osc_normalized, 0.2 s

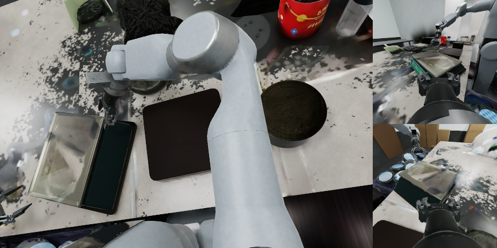R 468 223 138, -17 69 -71, 97 24 1, 83. L 248 541 139, 48 -77 -41, -85 -53 0, 83. Camera 105 -226 867, 34 18 -92, -16 -96 -24

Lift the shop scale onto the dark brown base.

[-0.013, 0.018, -0.010, 0.003, 0.003, -0.001, -0.63, -0.008, 0.000, -0.037, 0.000, 0.000, 0.000, -0.62]
